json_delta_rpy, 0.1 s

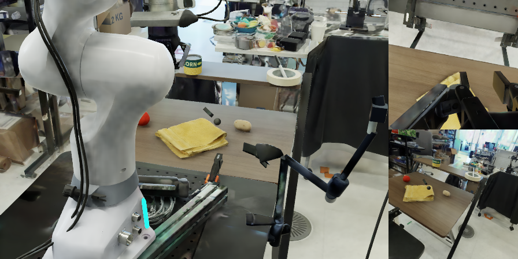R 411 46 279, -13 -9 -99, -25 97 -5, 36. Camera -619 -371 732, 83 28 -48, 31 -95 0

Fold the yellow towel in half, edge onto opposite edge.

{"arm": {"position": {"x": 7.4, "y": 3.1, "z": -10.3}, "rotation": {"roll": -0.9, "pitch": -1.2, "yaw": 2.6}, "grip": 0.40}}
